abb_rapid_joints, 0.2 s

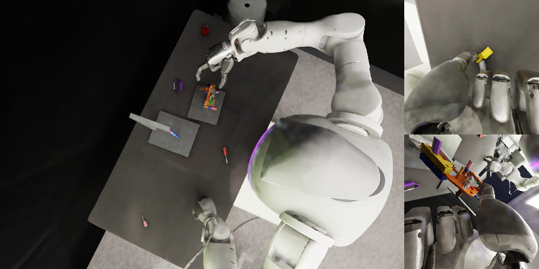R joints 54 -67 26 91 -76 15 20, 451 -189 190, -12 75 -65, -99 -6 11, 83, tips -66 -38 201, -65 -136 202, -29 -70 100, -9 -76 95, 8 -85 85. L joints 139 -71 -108 124 -135 -10 -22, 229 314 15, 4 23 -97, 89 -46 -7, 14, tips -43 85 191, -41 105 190, -23 78 97, -4 79 90, 17 85 83. Camera 347 107 1089, 4 -9 -100, -90 -44 0
T_ROB_R: MoveAbsJ [53.8,-66.8,25.7,91.0,-76.4,15.2,19.5], vmax, fine, tool0;
T_ROB_R: g_MoveTo 83.1;
T_ROB_R: Set_thumb [-65.5,-37.7,201.4];
T_ROB_R: Set_index [-65.5,-135.7,202.2];
T_ROB_R: Set_middle [-29.2,-70.3,100.1];
T_ROB_R: Set_ring [-9.1,-75.6,95.2];
T_ROB_R: Set_little [8.5,-85.0,84.8];
T_ROB_L: MoveAbsJ [138.6,-71.0,-108.2,123.7,-134.6,-10.0,-22.0], vmax, fine, tool0;
T_ROB_L: g_MoveTo 13.9;
T_ROB_L: Set_thumb [-42.5,85.3,190.8];
T_ROB_L: Set_index [-40.9,105.3,190.3];
T_ROB_L: Set_middle [-23.4,77.7,97.2];
T_ROB_L: Set_ring [-3.7,78.7,90.5];
T_ROB_L: Set_little [16.5,85.3,83.2];

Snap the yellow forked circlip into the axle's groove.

T_ROB_R: g_MoveTo 84.7;
T_ROB_R: Set_thumb [-65.6,-37.8,201.5];
T_ROB_R: Set_index [-65.3,-135.4,202.2];
T_ROB_L: MoveAbsJ [137.5,-71.9,-107.0,123.1,-135.1,-9.6,-21.7], vmax, fine, tool0;
T_ROB_L: g_MoveTo 15.8;
T_ROB_L: Set_thumb [-42.2,86.0,190.4];
T_ROB_L: Set_middle [-23.5,77.7,97.1];
